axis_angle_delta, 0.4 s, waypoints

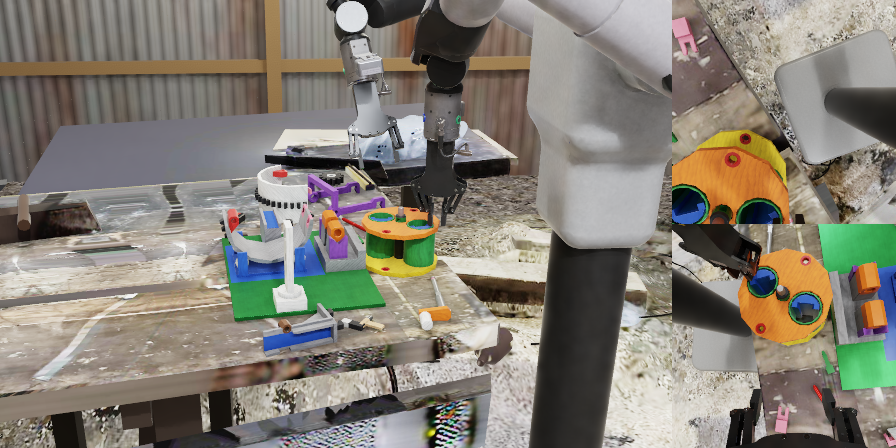R 328 -180 151, -17 42 -89, 98 2 -17, 57. L 247 -25 90, 0 -2 -100, -95 32 0, 13. Camera 489 1137 531, -6 -93 -36, -100 6 0

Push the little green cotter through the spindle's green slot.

right position: 0.4 0.5 -0.9; rotation: -0.70 -0.42 0.57 3.2; gripper: 4.2
left position: 0.5 0.3 4.9; rotation: -0.95 -0.24 -0.22 4.1; gripper: 1.2
